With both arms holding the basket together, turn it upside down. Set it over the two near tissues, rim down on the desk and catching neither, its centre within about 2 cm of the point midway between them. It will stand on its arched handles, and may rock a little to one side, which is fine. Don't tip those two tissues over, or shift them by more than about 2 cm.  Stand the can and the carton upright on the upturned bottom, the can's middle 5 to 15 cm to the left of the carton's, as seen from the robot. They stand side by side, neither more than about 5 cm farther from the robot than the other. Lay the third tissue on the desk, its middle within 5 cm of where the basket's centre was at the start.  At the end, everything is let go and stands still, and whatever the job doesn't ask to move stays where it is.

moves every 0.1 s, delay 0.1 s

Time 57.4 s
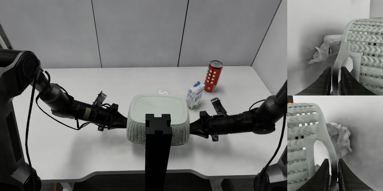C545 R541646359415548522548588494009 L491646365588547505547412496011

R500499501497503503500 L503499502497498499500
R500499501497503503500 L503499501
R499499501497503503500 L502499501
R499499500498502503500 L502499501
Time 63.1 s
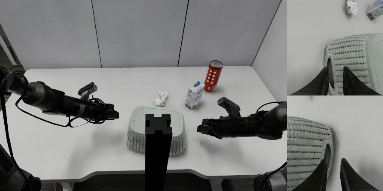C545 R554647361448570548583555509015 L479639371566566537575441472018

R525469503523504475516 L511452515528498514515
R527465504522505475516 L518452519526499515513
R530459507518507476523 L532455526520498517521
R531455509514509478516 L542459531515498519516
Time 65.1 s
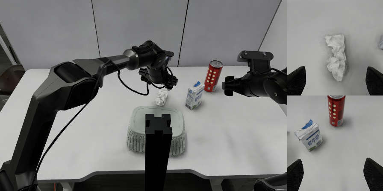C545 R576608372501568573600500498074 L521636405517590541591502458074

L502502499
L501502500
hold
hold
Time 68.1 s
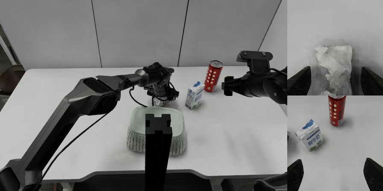C545 R576608373501568573600500498074 L525661414513590541594501467060

L500500499500500500492
L500499500500500500492
L500498500500500500492
L500498500500500500492
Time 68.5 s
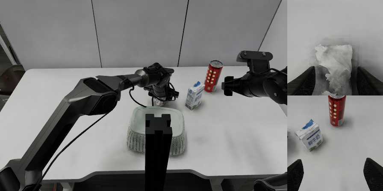C545 R576608373501568573600500498074 L525662414513590541594501467049

L500499500500500500492
L500499500500500500492
L500499500500500500492
L500499500500500500492
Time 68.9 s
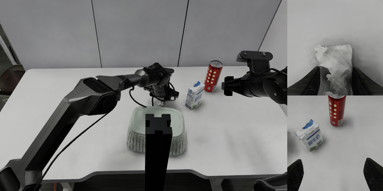C545 R576608373501568573600500498074 L525662414513590541594501467037

L500499500500500500492
L500499500500500500492
L500499500500500500492
L500500500500500500492
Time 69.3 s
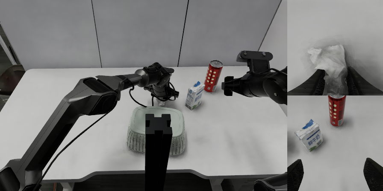C545 R576608373501568573600500498074 L525661414514590541594501467026

L500500500499500500492
L500500500499500500495
L500500500500500500506
L495492498500497500500
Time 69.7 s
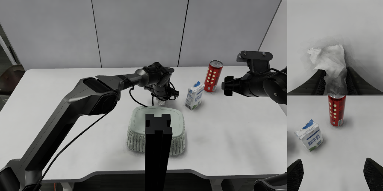C545 R576608373501568573600500498074 L525661414514590542594501467025

L490483495499495500500
L479476493499492500500
L469474492500491500500
L455477491500490501500
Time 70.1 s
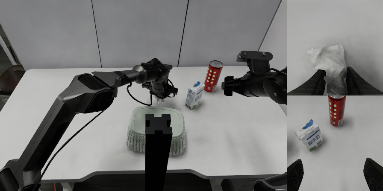C545 R576608373501568573600500498074 L522655412512590541596501471025

L446480492501489500500
L441485494501489500500
L439488494501490499500
L439492494501491499500
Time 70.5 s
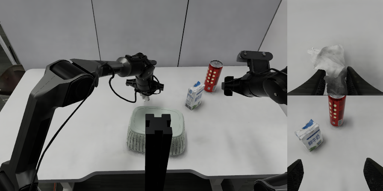C545 R576608373501568573600500498074 L504648408506591542598502483025

L439495493502491499500
L439499493502491499500
L439502493501492499500
L440505493501492499500
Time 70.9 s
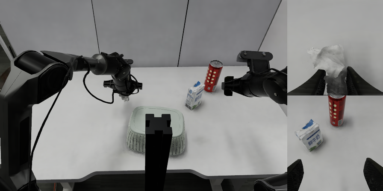C545 R576608373501568573600500498074 L483646405501590543600502493025

L440507493501492499500
L440512493501492500500
L441515493501491500500
L447520494501491499500
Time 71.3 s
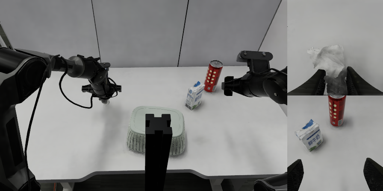C545 R576608373501568573600500498074 L463648402497590543600501503025

L452524495501490499500
L465526497501491499500
L476527498501492499500
L488525498500494499500
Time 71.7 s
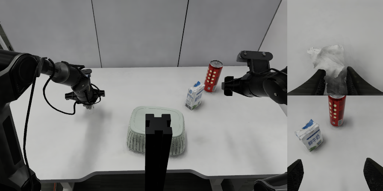C545 R576608373501568573600500498074 L447655401492590543599501515025

L494521497500496500500
L498514498
L499510498
L501507497
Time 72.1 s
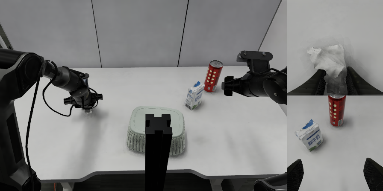C545 R576608373501568573600500498074 L444659401490589544598501520025

L501507496
L501507496
L501507496
L501505497
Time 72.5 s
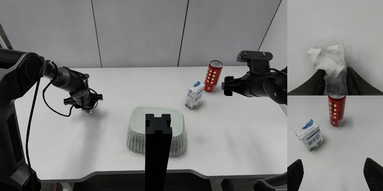C545 R576608373501568573600500498074 L444660401490589544598501520025

L501503498
hold
hold
hold
R495503507496504502500 L500500500500500500521
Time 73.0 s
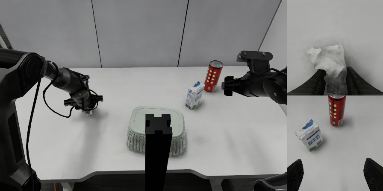C545 R576608373501568573600500498074 L445661400490590543598501520025

R490506514491509504500 L500500500500500500521
R482512523487517505500 L500500500500500500527
R477516528485522504500 L500499500500500500517
R472520531488528502500 L500491498501501500511
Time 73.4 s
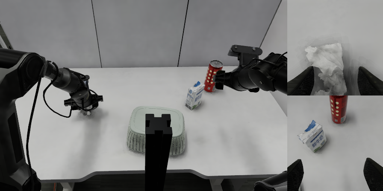C545 R571610379505575566599504488074 L445661400490590543598501519057

R469521532492532499500 L500484497501503500505
R465521529498534497500 L500468492503506501500
R463521526503534495500 L499456489504508501500
R467520522506528495500 L496447478505510501500
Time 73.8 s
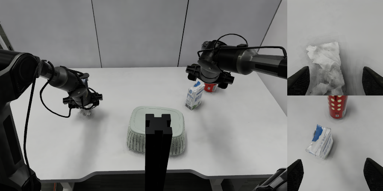C545 R557618391525580554590501456074 L445655399493589546599500514065

R472519519507522494500 L493443469504512501500
R483516513504513495500 L490446458505512501500
R491512510501507496500 L488450452505512500500
R499506504500503497500 L487457447507511499500
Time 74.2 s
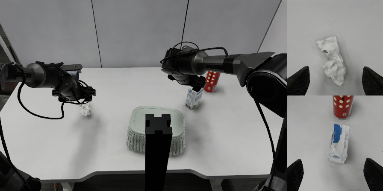C545 R546626399539576552579501439074 L444636388500585552600500500065

R503501501500502498500 L488462444508511499500
R505499499 L489471449509508499500
R505498498 L491477456510506499500
R505498498 L493485469508504499500
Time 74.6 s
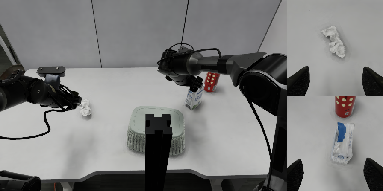C545 R545627400540576552579501438074 L441624370507580560599500488065

R506498498 L495490478506502500500
R505498498 L497494489503501500500
R504499499 L498497495
R502499499 L498498498
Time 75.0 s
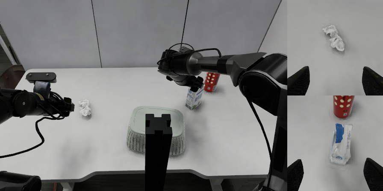C545 R546627399541575551578500437074 L439621364509575565599500486065

L499498499
L499498499
L499498499
hold
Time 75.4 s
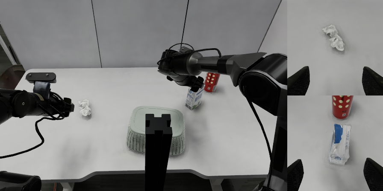C545 R546627399542575551578499437074 L439621363509575565599500485065

hold
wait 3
R504507503499503500500
R508513506499506500500
R512523511499510500500
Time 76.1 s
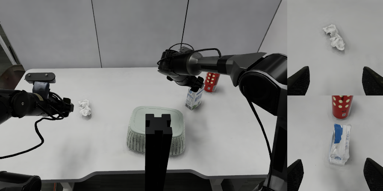C545 R547627399542575551577499436074 L439621363509576565599500486065

R516530514499513500500
R519534517499512500500
R521534518500510500500
R519531518500506500495
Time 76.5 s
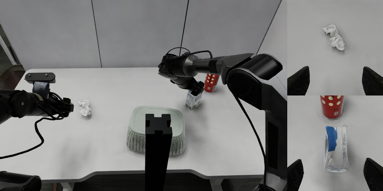C545 R552636403549575544568498427074 L439621363509575565599500486065

R515528518500502501495
R510521514501500501494
R506515511501499501494
R502510507500499501495
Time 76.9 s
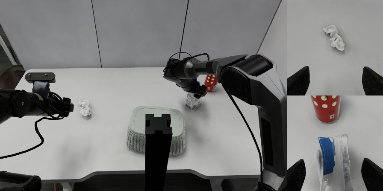C545 R558644408551575542565498424067 L439621363509575565599500486065

R501509503
R500507501
R500506501
R500506501
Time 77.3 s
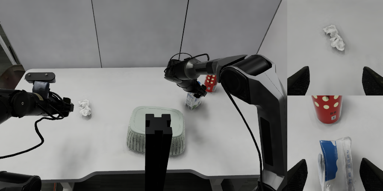C545 R558645409551575542565499424064 L439621363509575565599500486065

R500506501
R500505501
R500503500
hold
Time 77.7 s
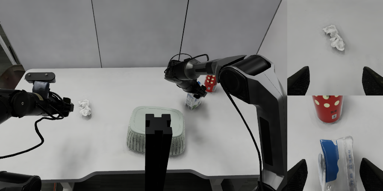C545 R558646409550575542565499424064 L439621363509575565599500486065

hold
hold
R500500500500500500494
R500500500500500500494
R500500500500500500489
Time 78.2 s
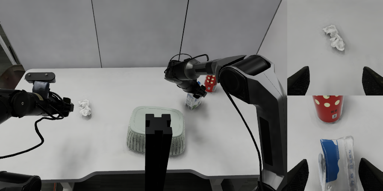C545 R558646409550576542566499424060 L439621363509575565599500486065

R500500500500500500489
R500500500500500500489
R500500500500500500489
R500500500500500500489
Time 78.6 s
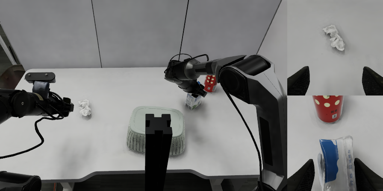C545 R558646409550576542565499424044 L439621363509575565599500486065

R500500500500500500489
R500500500500500500489
R500500500500500500489
R500500500500500500489
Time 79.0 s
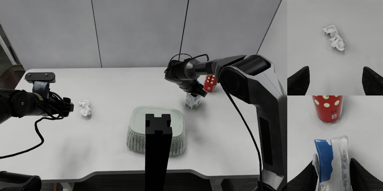C545 R558646409550576542565499424037 L439621363509575565599500486065

R500500500500500500494
R500500500500500500494
R499486499500500500494
R498473497500500500505
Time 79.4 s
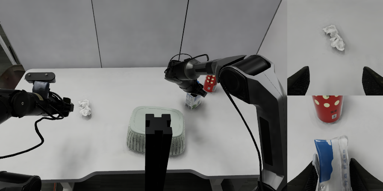C545 R558646409550576542565499424036 L439621363509575565599500486065

R494455492500496500500
R491438488502494500500
R483428480503486500500
R476427472503480500500
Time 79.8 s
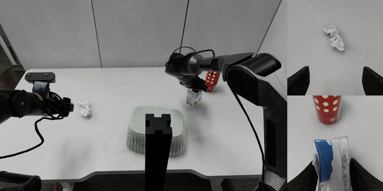C545 R557636406548576543569497428037 L439621363509575565599500486065

R470436461502476500500
R467444454501474500500
R464455448501474500500
R462462446501473500500
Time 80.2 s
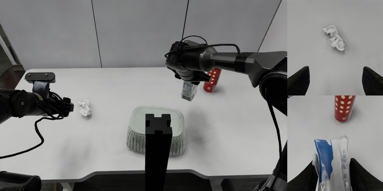C545 R546617394534576555586498449037 L439621363509575565599500486065

R462471446501473500500
R463477447501472501500
R468486453502474501500
R471493460502474502500
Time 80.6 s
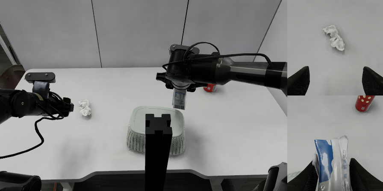C545 R533610376516576562597497478037 L439621363509575565599500486065

R477503472502483502500
R481509481502490502500
R489511490502496502500
R494510497503498503500
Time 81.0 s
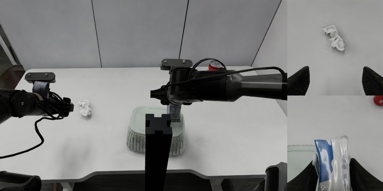C545 R527614365505577563600497495037 L439621363509575565599500486065

R496509501503499502500
R496508502503499502500
R496506502503499502500
R496504502503499502500
